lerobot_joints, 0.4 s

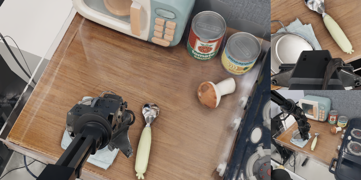R joints 15 10 39 5 42 33, 248 69 42, 0 1 -100, -41 -91 -1, 6. Camera 61 -58 770, 37 16 -91, 39 -92 0
{"j1.pos": 15.2, "j2.pos": 10.0, "j3.pos": 38.5, "j4.pos": 4.5, "j5.pos": 41.9, "j6.pos": 33.4, "grip.pos": 11}

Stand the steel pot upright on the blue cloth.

{"j1.pos": 15.5, "j2.pos": 12.0, "j3.pos": 39.5, "j4.pos": 5.3, "j5.pos": 39.3, "j6.pos": 33.2, "grip.pos": 47}
